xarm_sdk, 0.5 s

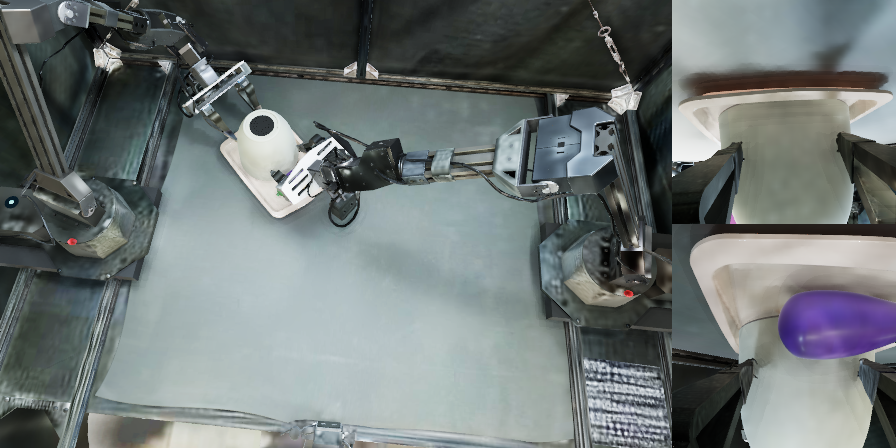R 173 130 47, 45 56 -70, -80 60 -3, 66. L 246 224 44, -44 -59 -67, 80 -61 2, 66. Camera -270 -2 846, 37 3 -93, 10 -100 1
right.set_servo_cartesian([172.6, 130.0, 46.9, -177.7, 45.5, -125.6])
right.set_gripper_position(850)
left.set_servo_cartesian([246.0, 224.1, 44.3, 178.6, 47.6, 51.7])
left.set_gripper_position(843)

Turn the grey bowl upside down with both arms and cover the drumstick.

right.set_servo_cartesian([178.0, 126.2, 55.5, -177.7, 45.6, -125.9])
left.set_servo_cartesian([244.7, 224.7, 46.1, 177.5, 47.6, 51.0])
left.set_gripper_position(818)
